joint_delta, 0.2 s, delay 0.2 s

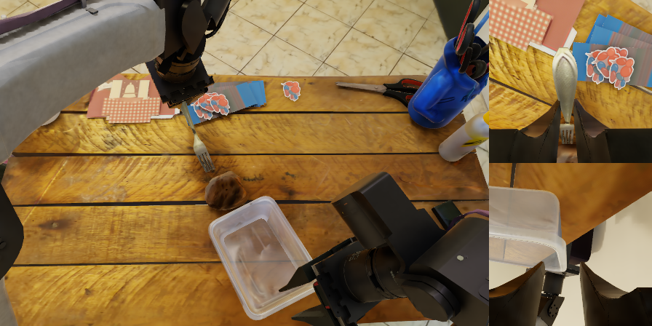R joints 34 59 28 -46 -20 101, 98 -85 59, -2 40 -92, -91 -39 -15, 35. L joints -29 119 99 -53 -23 -50, 412 79 92, 43 21 -88, 42 -91 -1, 13. Camera 67 1 563, 43 -4 -90, -4 -100 3

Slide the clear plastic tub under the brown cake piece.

R521529482543506531501 L500500500500500500487
